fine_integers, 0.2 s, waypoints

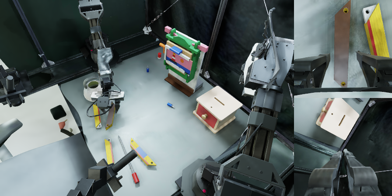R 185 -326 358, 37 27 -89, 72 52 46, 0. L -149 56 22, -15 -20 -97, -83 55 2, 47. Camera -311 -529 794, 35 55 -76, 84 -55 -1
18493,-32568,35800,13043,25460,6186,0,-14874,5623,2162,13763,-25569,1551,4746

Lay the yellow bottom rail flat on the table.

18487,-32566,35804,13042,25460,6190,0,-14719,5313,2056,13601,-25524,1697,4818
